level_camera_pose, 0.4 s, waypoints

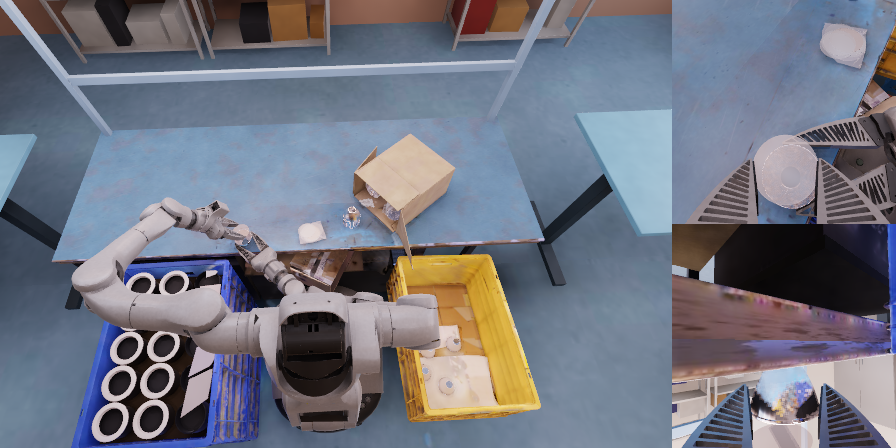R -377 1283 656, -68 14 72, -72 0 -69, 69. L -392 1225 668, 42 87 28, 54 1 -84, 58. Camera 1318, 0 87 50, 100 0 0
R406821414432514572428500431069 L402806417542587528554501416058

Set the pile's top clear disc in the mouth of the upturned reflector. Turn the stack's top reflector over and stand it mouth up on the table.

R406821415432513572427500431064 L402809416542587527554500416054
